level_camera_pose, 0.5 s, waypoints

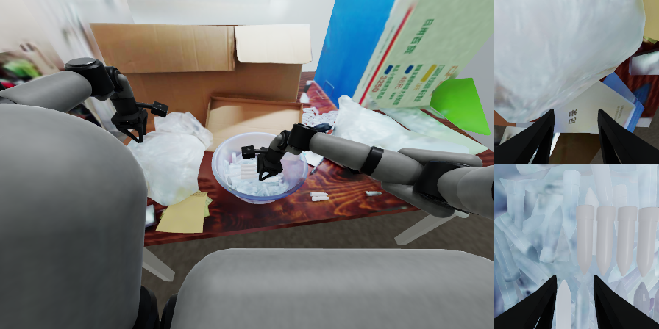R 50 495 427, -37 93 -4, -9 1 100, 34. L -353 346 469, -4 100 -1, 17 -1 -99, 40. Base. Camera 572, 0 72 70, 100 0 0
R513624357463593496491501600034 L412587367496600499517499401040 B500500500

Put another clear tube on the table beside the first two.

R510627356463593496490501599034 L412587367496600498517499401040
